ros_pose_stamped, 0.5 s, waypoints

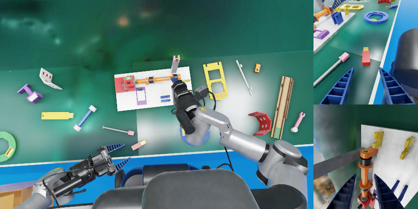R 422 -57 77, 69 21 -70, -70 -7 -71, 38. L 146 161 29, 35 -82 -46, -92 -39 0, 55. Camera 184 21 1071, 15 -1 -99, -6 -100 0
right_pose: {position: {x: 0.4221, y: -0.0573, z: 0.0766}, orientation: {x: -0.700, y: 0.598, z: -0.210, w: 0.328}}
right_gripper: {position: 0.0382}
left_pose: {position: {x: 0.1456, y: 0.1611, z: 0.0289}, orientation: {x: 0.714, y: -0.470, z: 0.433, w: 0.287}}
left_gripper: {position: 0.0546}

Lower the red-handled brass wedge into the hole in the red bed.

right_pose: {position: {x: 0.4220, y: -0.0570, z: 0.0765}, orientation: {x: -0.700, y: 0.598, z: -0.210, w: 0.329}}
right_gripper: {position: 0.0387}
left_pose: {position: {x: 0.1629, y: 0.1248, z: 0.0115}, orientation: {x: 0.705, y: -0.454, z: 0.458, w: 0.297}}
left_gripper: {position: 0.0459}
